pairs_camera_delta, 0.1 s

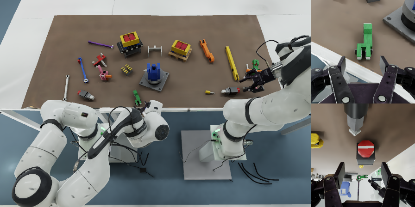R 517 -104 1054, -70 36 62, 9 90 -42, 63. L -89 11 1028, -33 -32 89, 89 -42 18, 64. Camera 982, -2 -42 -91

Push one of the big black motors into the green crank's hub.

R: position x=-12 y=+7 z=+7 rotation rx=-0.3 ry=+0.4 rz=-0.1 grip=+1 | L: position x=-5 y=-9 z=+12 rotation rx=+1.4 ry=-0.3 rz=+0.1 grip=+1
